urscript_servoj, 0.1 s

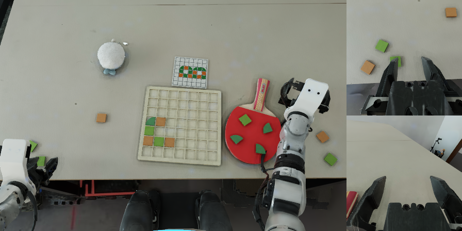R joints -38 -26 -18 60 7 -8 -7, 420 -381 56, 85 -50 -17, -48 -87 14, 84. L joints 39 81 15 -12 -79 21 -3, 234 324 38, 69 -4 -72, -3 -100 3, 46. Camera 89 3 678, 38 -1 -93, -2 -100 0
servoj([-0.6590, -0.4492, -0.3152, 1.0470, 0.1234, -0.1445, -0.1161]) # right
rq_move(0) # right
servoj([0.6803, 1.4058, 0.2700, -0.2077, -1.3777, 0.3653, -0.0591]) # left
rq_move(117) # left

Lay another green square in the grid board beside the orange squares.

servoj([0.6914, 1.3932, 0.2823, -0.0712, -1.3391, 0.3327, -0.1574]) # left
rq_move(113) # left
